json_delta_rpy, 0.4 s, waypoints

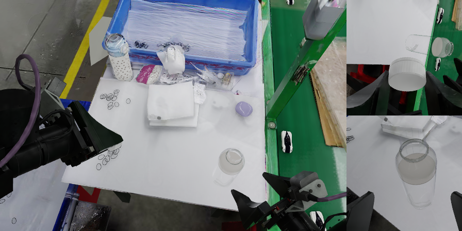R 274 -210 167, 73 67 -14, 66 -74 -13, 86. L 267 102 257, 72 -37 -59, 22 -68 70, 38. Camera 91 -73 728, 49 12 -87, 23 -97 0

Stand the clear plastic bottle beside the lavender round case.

{"right": {"position": {"x": -0.6, "y": -3.5, "z": -20.8}, "rotation": {"roll": -4.0, "pitch": -4.5, "yaw": -0.1}, "grip": 1.00}, "left": {"position": {"x": 0.7, "y": 7.0, "z": -0.2}, "rotation": {"roll": 0.2, "pitch": 2.4, "yaw": 4.7}, "grip": 0.00}}
